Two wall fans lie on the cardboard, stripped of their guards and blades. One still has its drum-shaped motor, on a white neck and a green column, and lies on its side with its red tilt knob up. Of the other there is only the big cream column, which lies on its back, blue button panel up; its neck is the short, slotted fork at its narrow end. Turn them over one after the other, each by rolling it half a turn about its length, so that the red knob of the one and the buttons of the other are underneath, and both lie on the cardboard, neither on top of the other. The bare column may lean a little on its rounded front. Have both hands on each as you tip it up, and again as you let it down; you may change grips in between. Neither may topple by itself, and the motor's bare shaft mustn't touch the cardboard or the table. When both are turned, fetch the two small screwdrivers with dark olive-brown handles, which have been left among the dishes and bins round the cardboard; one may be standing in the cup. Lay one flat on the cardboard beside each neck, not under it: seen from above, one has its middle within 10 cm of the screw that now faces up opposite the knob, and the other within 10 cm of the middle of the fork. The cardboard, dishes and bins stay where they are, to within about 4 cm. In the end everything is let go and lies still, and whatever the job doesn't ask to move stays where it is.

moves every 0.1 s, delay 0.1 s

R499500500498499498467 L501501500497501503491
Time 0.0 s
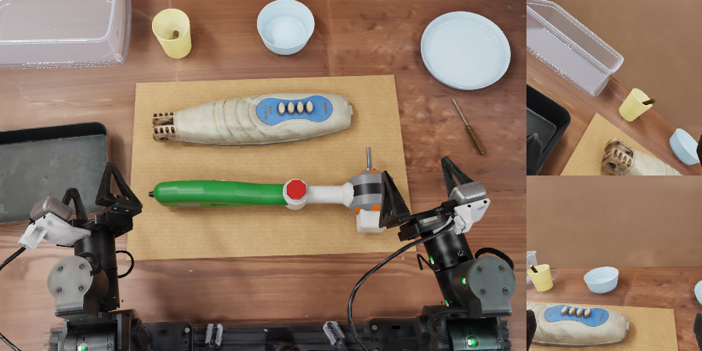C572 R556676307473498596595514527097 L433682306481510598579442521096

R498500501496499496467 L502501501493502506491
R496499501493498493484 L503500501489504510495
R495492501493497490500 L504493501489506513500
R494488501494496488500 L506485502490508516500
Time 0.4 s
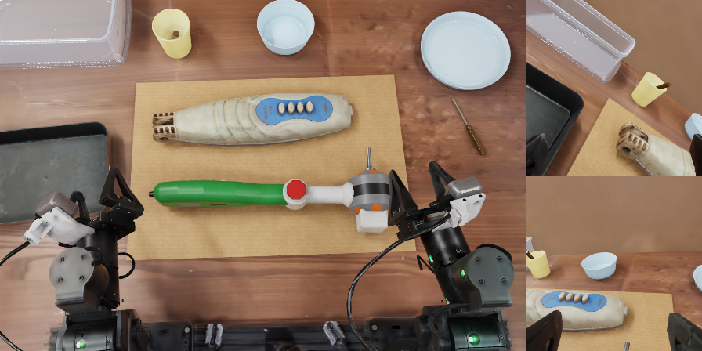C572 R556679308473510596596513525064 L433688306482523596582450527088

R492489501493495487500 L508485503488510517500
R492490501493493486500 L508486503487511518500
R492489502493493486500 L508486504487513518500
R492489503494492486500 L509486505488514517500
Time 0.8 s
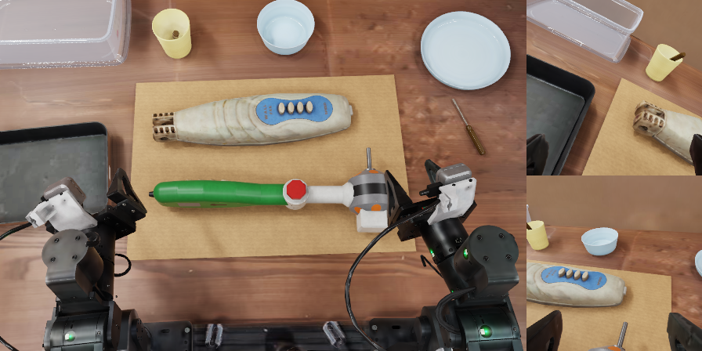C572 R554680308471527592596506529064 L434688306485539591591469528088

R491489503494491487500 L509487505488515517500
R490491503494490487500 L509487505488516516500
R489490504493489487500 L509487506489517516500
R488491504493488487500 L509486507489518515500
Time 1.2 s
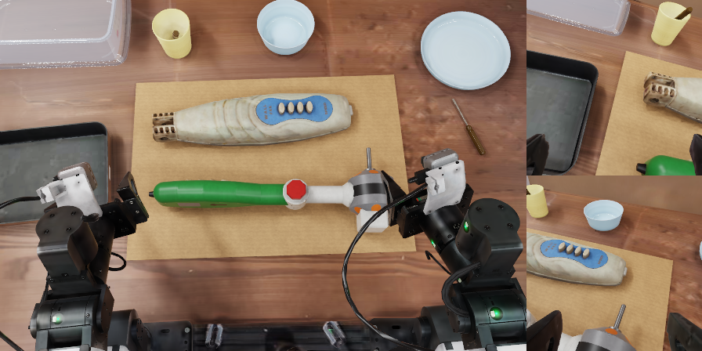C572 R553681309469544584593498535064 L436689306490555583597488519088

R489490505494488488500 L509487507489518515500
R489491505494487488500 L509487508490519514500
R488491505494486489500 L509488508490520513500
R487491505494485489500 L509488508490521512500
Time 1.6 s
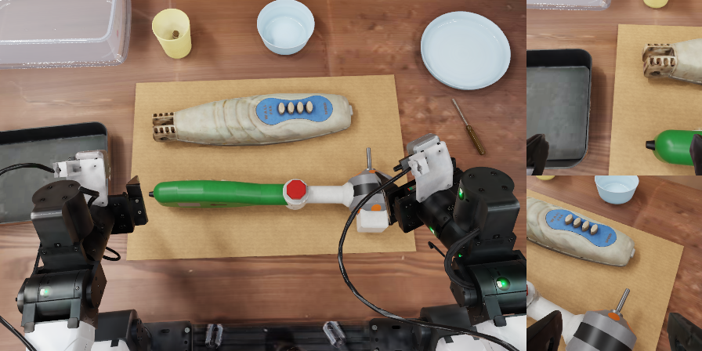C572 R550682310467559573589493545064 L438691306495569572600503503087

R487492505494485490500 L509488508490521511500
R487492506494485490500 L509488509491522510500
R487493506494484491500 L509489510491522510500
R487493507494484491500 L509489510491523509500
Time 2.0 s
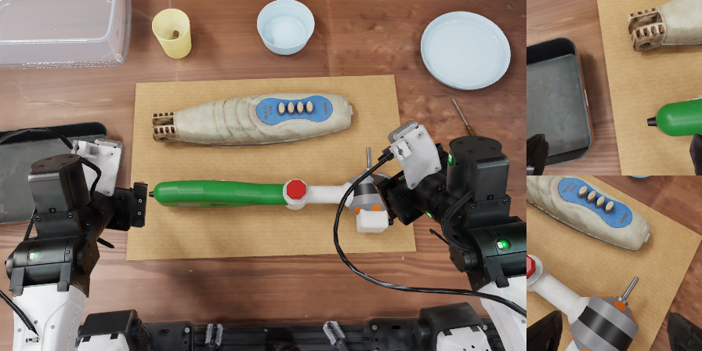C572 R548684311466573559581491557064 L440692307501582558598511482087

R487494507494483492500 L510489510492524508500
R486493507494483493500 L510489511492524506500
R486495507493482493500 L510491511492525505500
R485497507493482494500 L510492511492525504500
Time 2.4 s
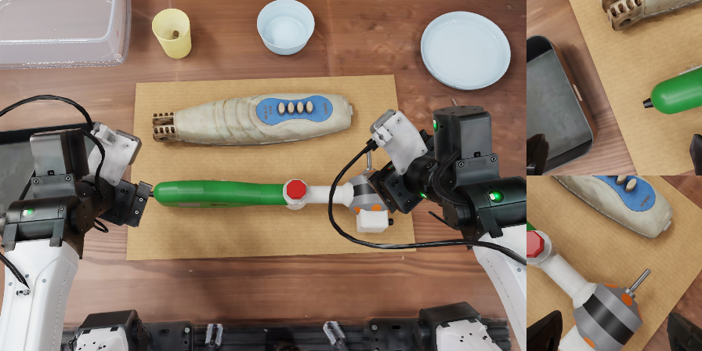C572 R545686312467585540570494571064 L442693308507591540589512457087

R485498508493482495500 L511492511492525503500
R485498507493482495500 L511493511492526501500
R485499507493481496500 L511493512493526500500
R485500507492481497500 L511494512493526499500
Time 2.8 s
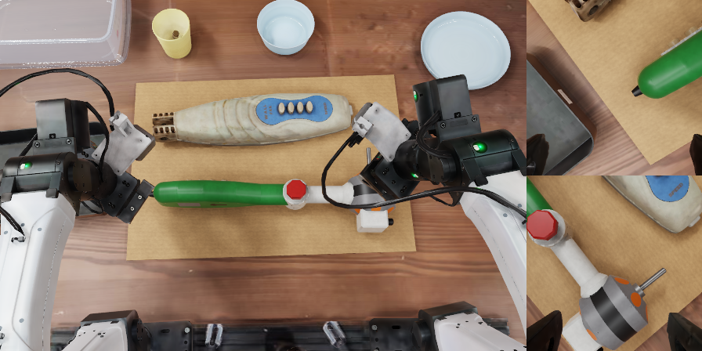C572 R542688313468592522558500582064 L444694308513597523576505436087

R485501507492481498500 L511495512493526498500
R484502507492481498500 L511496512493526497500
R484502506492481499500 L511497512493526495500
R484504505491481500500 L512497512494526494500
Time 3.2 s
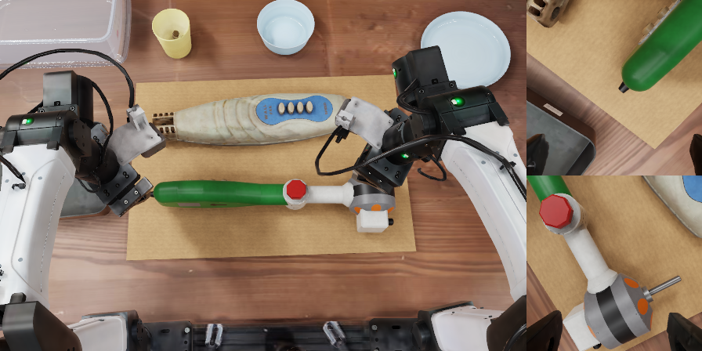C572 R540691315470595506546508589064 L445696310517598507561495421087

R484505506490481500500 L512498513494525493500
R484506506490481501500 L512499512494525491500
R483507505490481502500 L512500512494525490500
R484508504489481503500 L512500512494525489500
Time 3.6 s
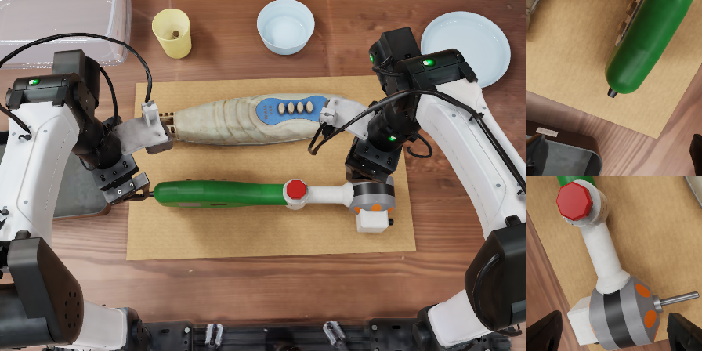C572 R536695315475595484529524593064 L447698311523596486538478410087

R484508504490481503500 L512501512494523488500
R486505504494486504500 L511499511498517490500
R487504503495488505500 L510499510499515490500
R488502502494489505500 L510497509499513490500
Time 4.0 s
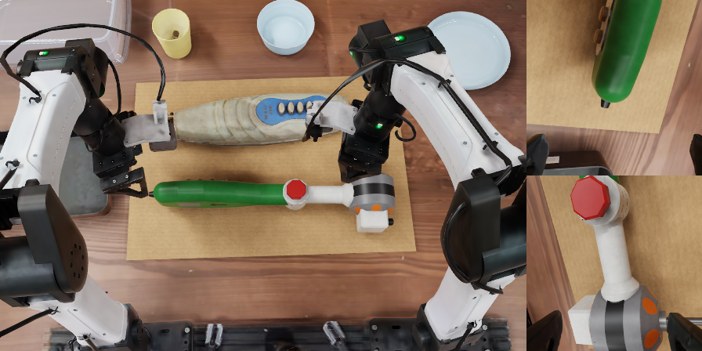C572 R534698316478593472518532593064 L449699312527593475521469407087

R488504502493489504500 L510499510498513490500
R488505502494490504500 L510501509498511491500
R489505502495491504500 L510501508498511491500
R489505501494491505500 L509500508498510490500
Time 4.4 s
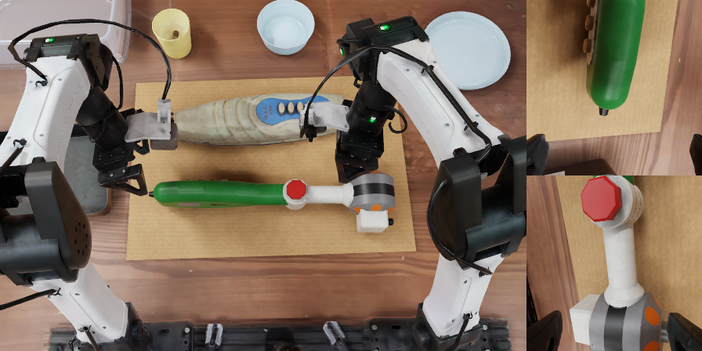C572 R533700316480591462510540591064 L450700313529590466508463408087

R490504501495492505500 L509499508499509491500
R491503501497495504500 L508499508501506493500
R492500501499497504500 L507497507502503495500
R492498501500498504500 L506496506502501496500
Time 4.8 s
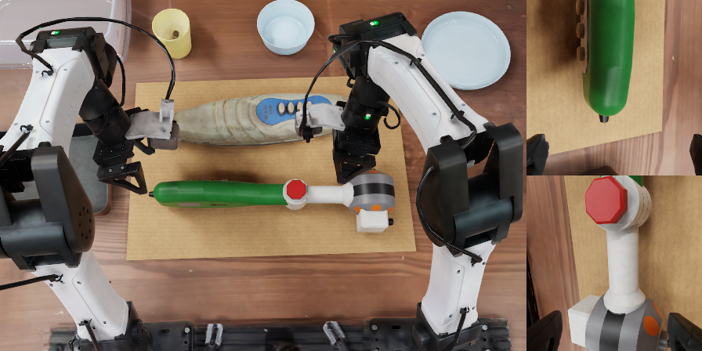C572 R532701316481589458505544590064 L450701313531587462500460408087

R493498501499498504500 L506497506502500496500
R493498501499498504500 L506497505501500496500
R493499501499498503500 L506497505501500496500
R493499501499499503500 L506497505501500496500
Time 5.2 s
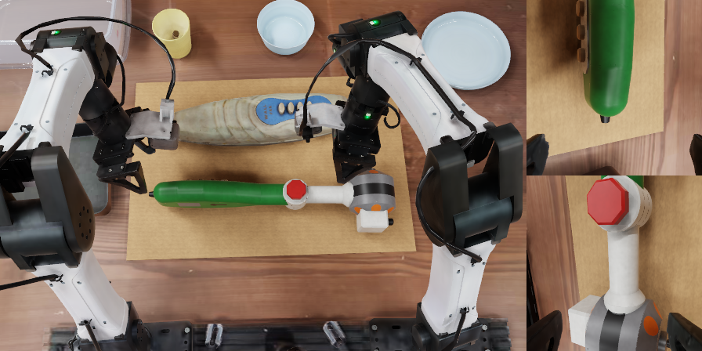C572 R532701316481589458504544590064 L451701314531587462500460408087

R493499501499499503500 L506497505501500497500
R493499500499499503500 L506497505501500497500
R493500500499499503500 L506497505501500497500
R493500500499499503500 L505497505501500497500
R493500500499499503500 L505497505501500497500
R493500500499499503500 L505498504501500497500
R494500500499499503500 L504498504
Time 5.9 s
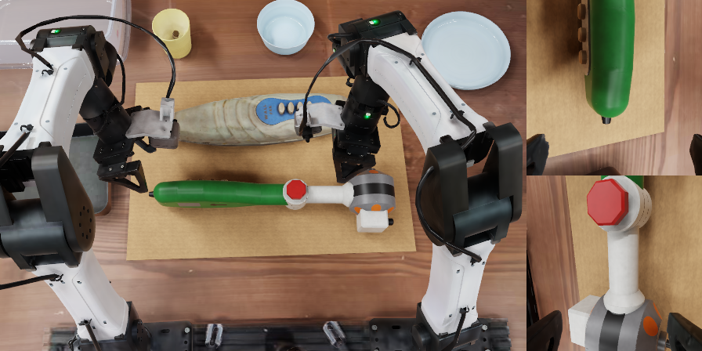C572 R532701316481588457504544590064 L451700314531587463499461408087

R495499501 L504498504
R496499501 L504499504
R497499501 L504499503
R498499500 L504499503
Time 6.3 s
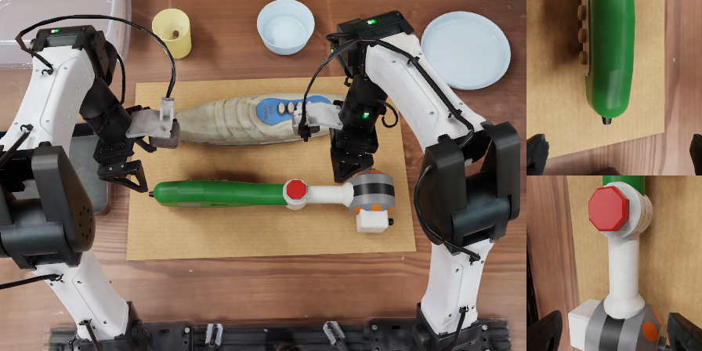C572 R531701316480588457503544590064 L451700314532587463499461408087

R498499500 L504499503
L504499503
L504499503
L504499503
L503499503
L502499502
